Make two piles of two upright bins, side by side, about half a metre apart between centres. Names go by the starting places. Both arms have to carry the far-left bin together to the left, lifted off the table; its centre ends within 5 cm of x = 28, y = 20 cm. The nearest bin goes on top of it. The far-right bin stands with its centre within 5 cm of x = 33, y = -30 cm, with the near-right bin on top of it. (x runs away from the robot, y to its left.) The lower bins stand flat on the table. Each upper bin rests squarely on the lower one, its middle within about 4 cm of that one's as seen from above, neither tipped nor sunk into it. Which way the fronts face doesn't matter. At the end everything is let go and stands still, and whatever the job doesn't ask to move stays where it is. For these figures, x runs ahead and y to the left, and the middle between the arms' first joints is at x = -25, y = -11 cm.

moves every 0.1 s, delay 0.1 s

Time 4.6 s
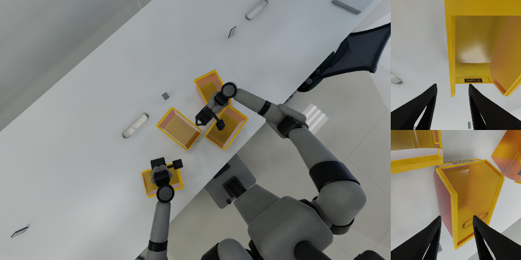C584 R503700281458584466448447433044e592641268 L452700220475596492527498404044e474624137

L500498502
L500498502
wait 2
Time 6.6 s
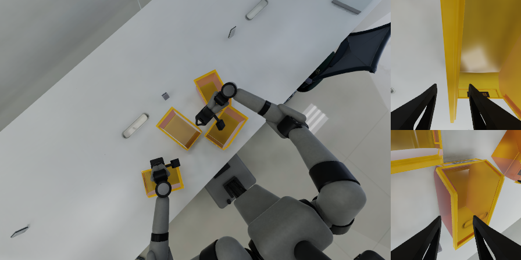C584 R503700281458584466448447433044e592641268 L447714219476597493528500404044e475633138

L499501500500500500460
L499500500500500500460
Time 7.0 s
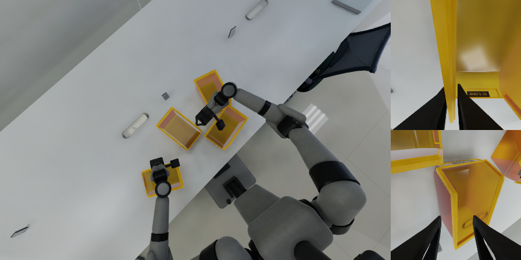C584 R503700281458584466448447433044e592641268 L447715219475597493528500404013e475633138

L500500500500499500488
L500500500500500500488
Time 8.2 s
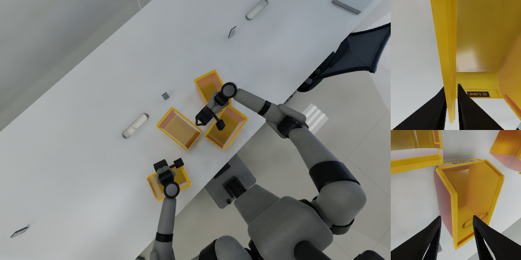C584 R503700281458584466448447433044e592641268 L453715215477597488544499410013e475634137

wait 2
L499501499500500500533
R500500499501499499500 L499501499500500500533
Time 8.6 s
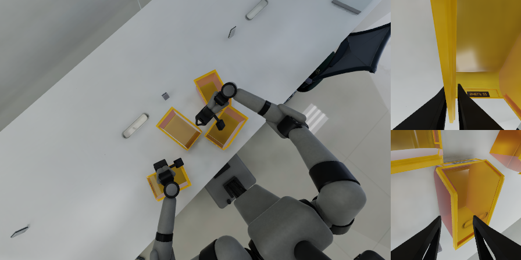C584 R503700281458584466448447433044e592641268 L453715215477597488544500410017e475634137

R500500499502499498500 L504485500500500500528
R499499500503500498500 L508469503500500500508
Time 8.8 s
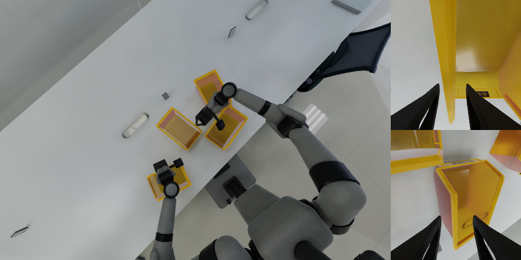C584 R503700281459585466448448432044e592641268 L453714215477597488544499410044e475633137

R499499500503500498500e501486503 L515451511500504500500
R500499500503500497500e500485503 L519443516500508500500
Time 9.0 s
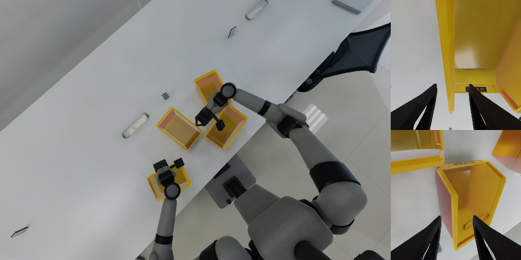C584 R503701281460586468447450431044e592640269 L455708216477597488543499410044e475630137

R499496501503500498500 L523462523501518500500e497475506
R500497504503502498500 L523484528501526500500e498486510
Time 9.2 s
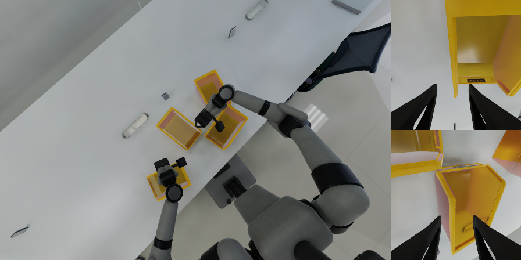C584 R502700280462587469448452430044e592637269 L459695221474596492533501406044e474625138

R501499502503501498500 L524500530500530499500
R501500500502500498500 L522502532501529500500
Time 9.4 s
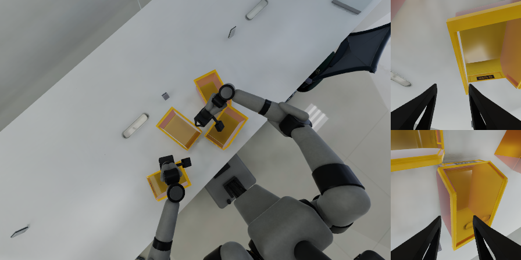C584 R503700280463588471446454430044e592636269 L464696226475597495513498401044e473624140

R500499501502500499500 L521502533501529501500
R499499500502501499500 L523503532501529500500
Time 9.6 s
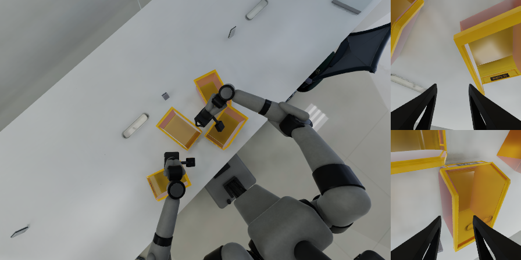C584 R503700281464589472446455429044e592635270 L468697232474597501493499400044e473626142

Re500492501 L523503532501530500500e498506520
R500499500502500499500e499491501 L523502532501530500500e499506522
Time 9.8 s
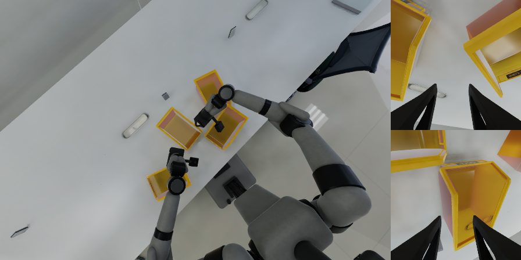C584 R503701280465590473445457428044e592634270 L473698238475597506472499404044e473628146

R500497502 L519500530501526500500
R499498502502500499500 L518499528502523500500
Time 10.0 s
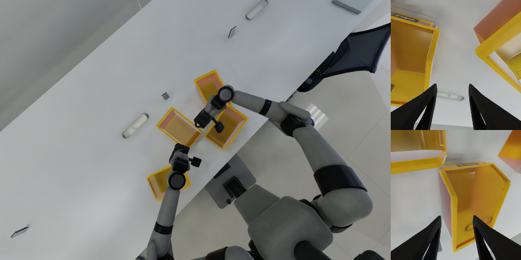C584 R503700280465590474446458428044e592634270 L477699243477597510454498411044e473630150

R501502500 L513499520502516500500
L509499514501511500500
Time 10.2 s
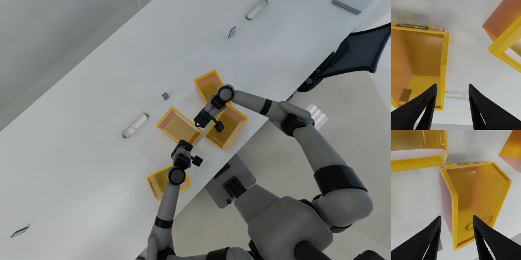C584 R503699280465590474445458428044e592633270 L480700247478597514444499417044e473631153

L505498508501506500500
L502498504
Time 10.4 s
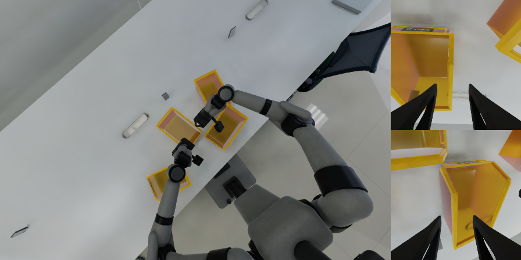C584 R503700280465590474445458427044e592633270 L480700248479597514440499420044e473632154

L501498502
L501498502
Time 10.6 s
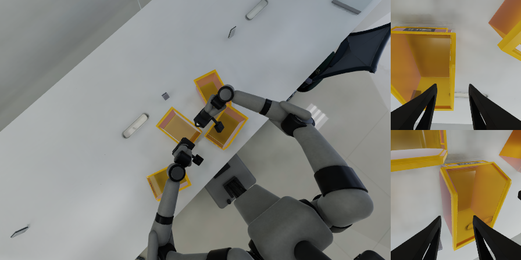C584 R503700280465590475445458427044e592633270 L480700249479597515440499420044e473632155

L501498502
L501498501
L501498501
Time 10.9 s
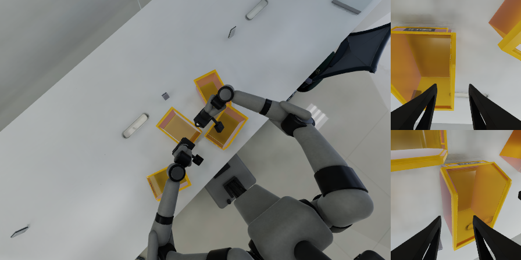C584 R503700280465590475445459427044e592633270 L481700249479597515440500420044e473632155

hold
hold
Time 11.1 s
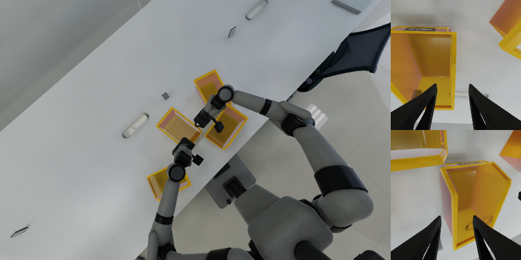C584 R503700280465590475445459427044e592633270 L481699249479597515440500420044e473632155

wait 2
R496510498 L498511502
R492520495 L495522504
R489532492 L494533505
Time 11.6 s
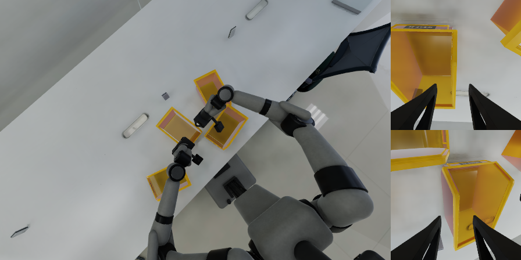C584 R502703281467591477444461427044e590635269 L479702250478596517439500420044e473633156

R485535487498501501500 L495538505
R487526490 L498530505
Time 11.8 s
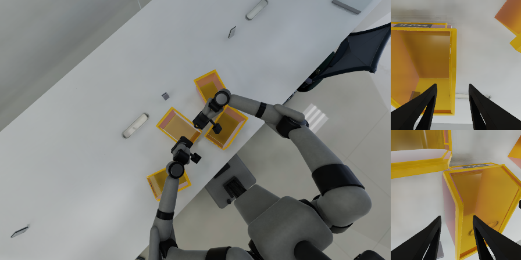C584 R501709279467591476444461427044e588638268 L477707251478596516440500420044e474636157

R491517492 L500521503e506518505
R494507498 L501510502e504512502
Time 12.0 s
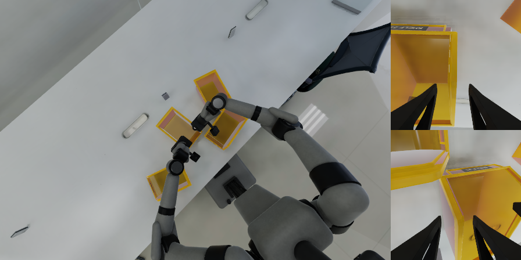C584 R499715277467591476444460427044e586641266 L477713252478596516439500421044e475640158

R496501500 L501506499
L499502499
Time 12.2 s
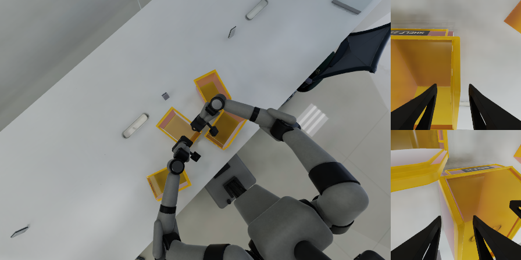C584 R498715277466591476444460427044e585642266 L478715252479597516439500421044e475642158

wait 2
L498501499
hold
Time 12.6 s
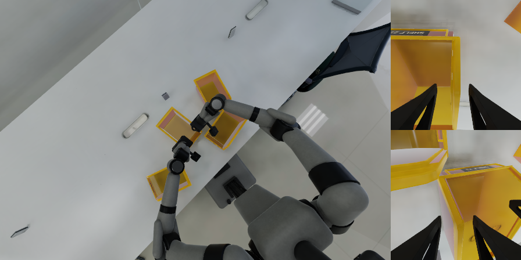C584 R498715277466591476444460428044e585642266 L478714252479596516439500421044e475642158

hold
hold
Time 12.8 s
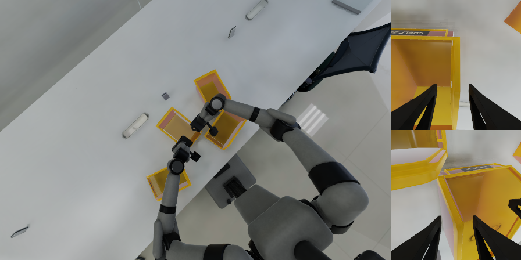C584 R498715277466591475444459428044e585642266 L478715252479597516439500421044e476642158

hold
hold
R500500501500500500460 L500500500500500500460
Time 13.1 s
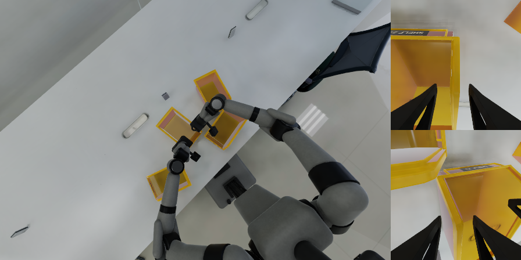C584 R498715277466591475444459428044e585642266 L478715252479597516439500421044e476642158

R500500500500500500460 L500500500500500500460
R500500500500500500470 L500500500500500500469
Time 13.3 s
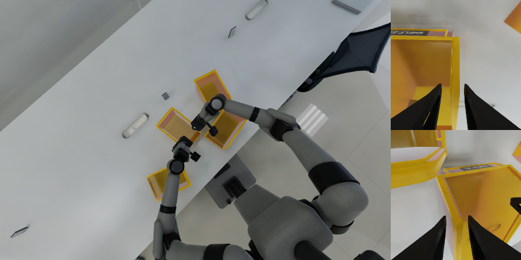C584 R498715277465591475444459428015e585642266 L478715252479597516439500421013e476642158

R501501500500500499486 L500500500500500500488
R501501500500500499486 L500500500500500500488
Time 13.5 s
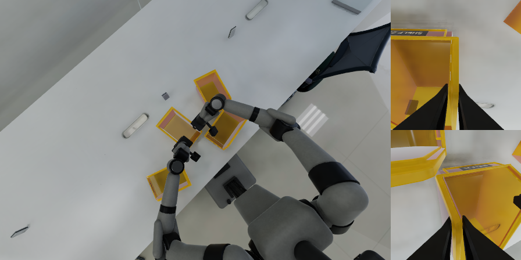C584 R497715277465591475444459428015e585642266 L478715252479597516439500421013e476642158

R501500500500500500486 L500500500500500500488
R498491500 L497491501
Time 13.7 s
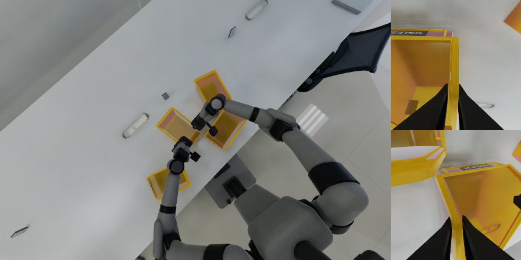C584 R497715277465591475444459428015e585642266 L478715252479597516439500421013e476642158

R495482501 L494481501
R487465501 L487464502
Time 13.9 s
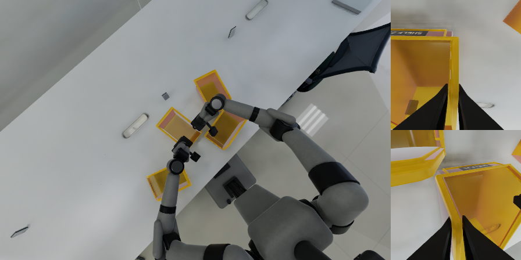C584 R497713277466591475443459429015e585640266 L477713252480597515439500421013e475640158

R482451504 L480451502
R468458490501505501490 L463458493501505501490
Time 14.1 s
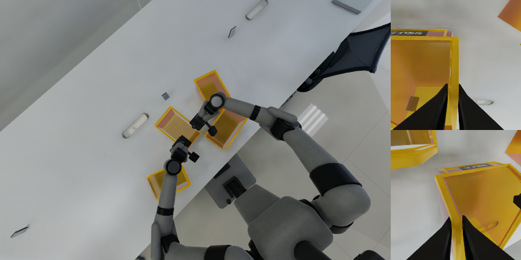C584 R495707277466591475443459429015e584638267 L475707252480597515439500421013e474637158

R459473475501509500490 L451474482500510501490e494481485
R456491465500512500490e487510493 L445491472499512500490e496490484
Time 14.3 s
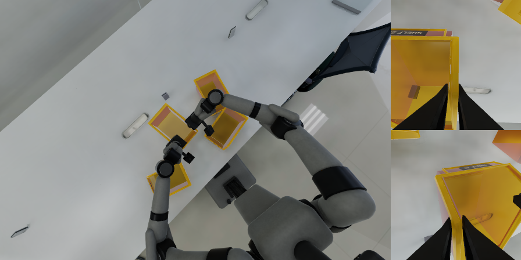C584 R486698273463590477438458433015e581634267 L464698250479596518433499426013e472632156

R459497463501512499490e486519490 L448498472500512499490
R459502460500513499490 L449501472500513500490
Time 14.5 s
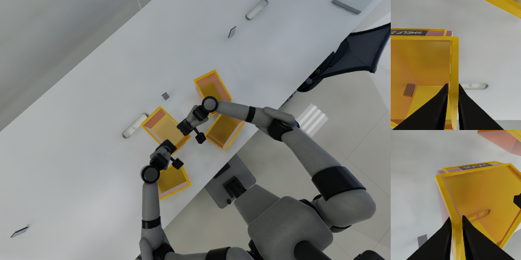C584 R477697266462591482433459438015e578636265 L454697245482596520427500432013e472630153

R457501460499513500490 L447500472500513500490
R457505459500512500490 L449505472499512500490
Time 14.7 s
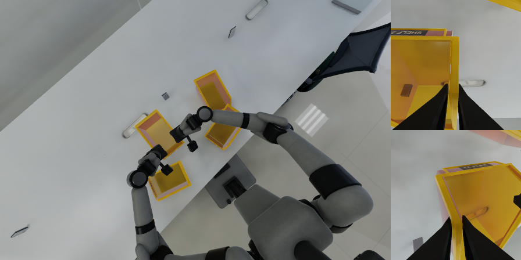C584 R468697258460590485427459445015e574640262 L443697239484596522420500440013e471631153

R458510458500511500490 L452512471499512500490e503524506
R473527464500506499490e478526475 L470530473499507499490e505523498
